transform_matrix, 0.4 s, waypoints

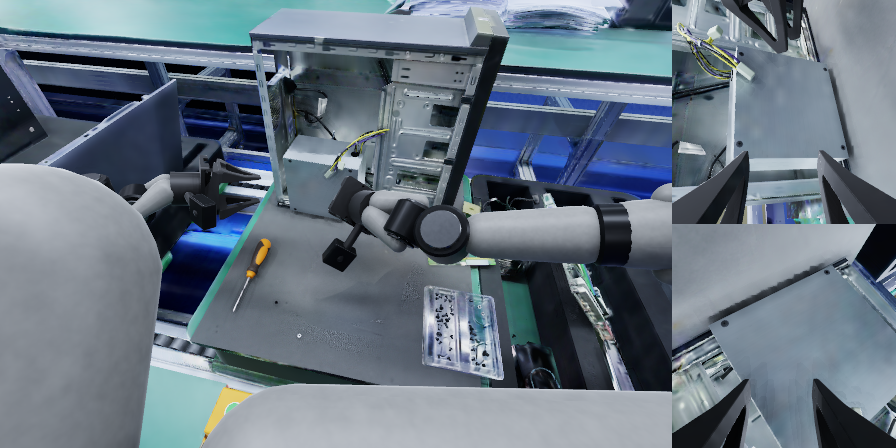R 532 46 95, 75 33 -57, 7 82 56, 39. L 533 214 128, 33 -91 -25, -30 15 -94, 43. Base. Camera 61 55 507, 71 1 -70, 2 -100 0
right matrix: -0.658 0.068 0.750 0.532 0.462 0.822 0.331 0.046 -0.595 0.565 -0.572 0.095; gripper: 0.039
left matrix: -0.896 -0.296 0.331 0.533 -0.387 0.153 -0.909 0.214 0.218 -0.943 -0.252 0.128; gripper: 0.043
base: 0.000 0.000 0.000

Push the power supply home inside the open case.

right matrix: -0.681 0.108 0.724 0.537 0.371 0.903 0.215 0.064 -0.631 0.415 -0.656 0.083; gripper: 0.052
left matrix: -0.923 -0.277 0.268 0.523 -0.350 0.316 -0.882 0.225 0.159 -0.907 -0.389 0.128; gripper: 0.037
